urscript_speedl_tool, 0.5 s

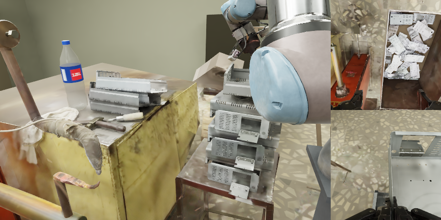R 394 245 913, 46 87 -20, -40 0 -92, 4. L -197 -139 -83, -45 88 16, -33 0 -94, 88. Camera 392, -2 39 92, 100 4 0

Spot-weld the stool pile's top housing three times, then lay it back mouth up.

speedl(in_tool([-0.066, 0.199, -0.047, -0.20, -0.06, 0.37]), a=5) # right
rq_move(254) # right
speedl(in_tool([0.000, 0.000, 0.000, 0.00, 0.00, 0.00]), a=5) # left
rq_move(0) # left
